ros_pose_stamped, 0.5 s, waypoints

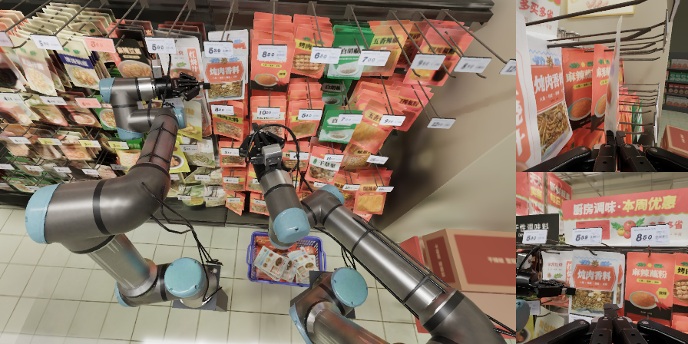R 343 63 1414, 95 31 -5, 31 -95 0, 0. L 581 245 1355, 35 -92 -16, -93 -36 3, 4. Camera -129 43 1941, 53 1 -85, 5 -100 2
right_pose: {position: {x: 0.3429, y: 0.0628, z: 1.4139}, orientation: {x: -0.715, y: -0.117, z: -0.681, w: 0.109}}
right_gripper: {position: 0.0000}
left_pose: {position: {x: 0.5812, y: 0.2447, z: 1.3550}, orientation: {x: 0.634, y: -0.422, z: 0.526, w: 0.378}}
left_gripper: {position: 0.0035}

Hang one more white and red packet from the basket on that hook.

right_pose: {position: {x: 0.3428, y: 0.0624, z: 1.4138}, orientation: {x: -0.715, y: -0.117, z: -0.681, w: 0.109}}
left_pose: {position: {x: 0.5815, y: 0.2447, z: 1.3551}, orientation: {x: 0.636, y: -0.420, z: 0.524, w: 0.380}}
left_gripper: {position: 0.0261}
